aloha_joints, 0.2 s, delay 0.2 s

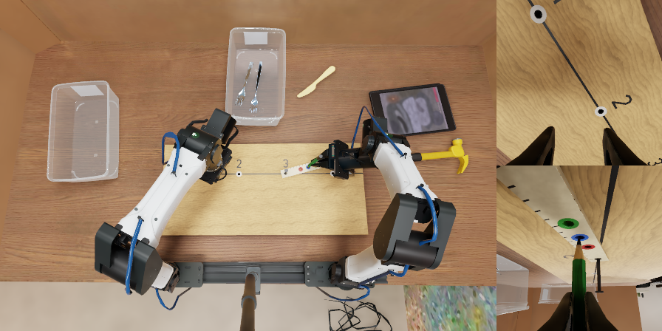R joints -9 108 67 -56 -47 81, 323 -186 85, 5 74 -68, -100 7 1, 10. L joints -25 102 83 -69 0 -85, 301 105 129, 0 -1 -100, 85 -52 0, 35. Camera 145 0 919, 20 2 -98, 0 -100 -2
[-0.443, 1.780, 1.454, -1.212, 0.000, -1.480, 0.37, -0.162, 1.887, 1.176, -0.976, -0.822, 1.410, 0.10]

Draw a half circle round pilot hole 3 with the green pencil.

[-0.443, 1.780, 1.454, -1.212, 0.000, -1.480, 0.37, -0.161, 1.801, 1.180, -0.986, -0.809, 1.468, 0.00]
